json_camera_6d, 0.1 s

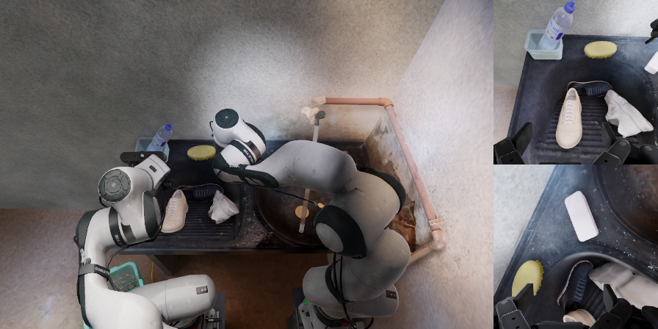R -80 -28 1163, -6 30 95, 48 85 -24, 89. L -294 67 959, -4 6 100, 100 -3 5, 89. Camera 1102, -1 -55 -84
{"right": {"position": [-0.080, -0.028, 1.163], "rotation": [0.877, -0.441, 0.193, 0.477, 0.847, -0.235], "gripper": 0.089}, "left": {"position": [-0.294, 0.067, 0.959], "rotation": [-0.030, -0.998, 0.058, 0.999, -0.027, 0.045], "gripper": 0.089}}

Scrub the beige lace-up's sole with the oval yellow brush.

{"right": {"position": [-0.114, -0.045, 1.187], "rotation": [0.926, -0.330, 0.184, 0.372, 0.883, -0.287], "gripper": 0.089}, "left": {"position": [-0.294, 0.067, 0.959], "rotation": [-0.030, -0.998, 0.058, 0.999, -0.028, 0.045], "gripper": 0.089}}
